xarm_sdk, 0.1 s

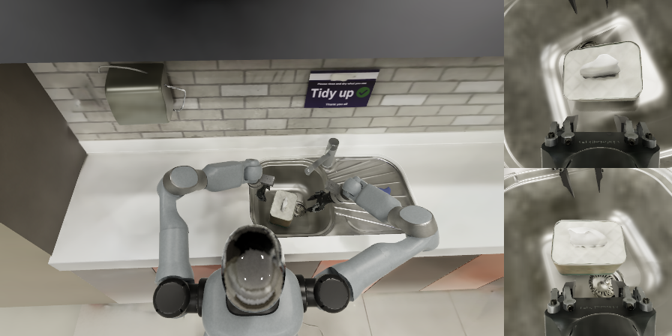R 494 -296 -43, 21 51 -83, 94 -34 2, 58. L 553 -102 -35, 14 -31 -94, -91 33 -25, 58. Camera -193 17 1281, 57 -3 -82, -4 -100 1
right.set_servo_cartesian([494.2, -296.2, -43.0, 178.5, -33.5, 70.8])
right.set_gripper_position(480)
left.set_servo_cartesian([552.7, -102.3, -34.8, -165.2, -13.6, -113.3])
left.set_gripper_position(480)

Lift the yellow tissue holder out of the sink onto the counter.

right.set_servo_cartesian([498.8, -290.6, -53.9, 178.5, -34.1, 70.7])
right.set_gripper_position(473)
left.set_servo_cartesian([555.7, -105.2, -45.7, -165.2, -13.7, -113.2])
left.set_gripper_position(475)
